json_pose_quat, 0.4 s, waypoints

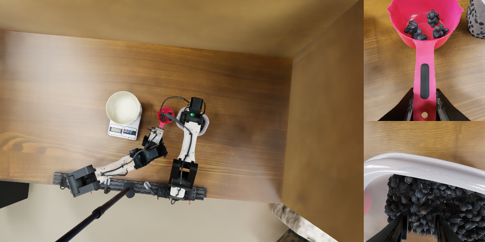R 371 -273 54, 5 9 -99, -11 -99 -10, 26. L 286 -124 39, 64 -17 -75, -28 -96 -1, 20. Camera 271 -250 1342, 7 1 -100, 10 -99 0
{"right": {"position": [0.371, -0.273, 0.054], "rotation": [0.048, -0.997, 0.057, -0.024], "gripper": 0.026}, "left": {"position": [0.286, -0.124, 0.039], "rotation": [0.043, 0.926, -0.133, 0.352], "gripper": 0.020}}

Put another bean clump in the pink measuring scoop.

{"right": {"position": [0.374, -0.271, 0.028], "rotation": [0.051, -0.997, 0.056, 0.005], "gripper": 0.027}, "left": {"gripper": 0.000}}
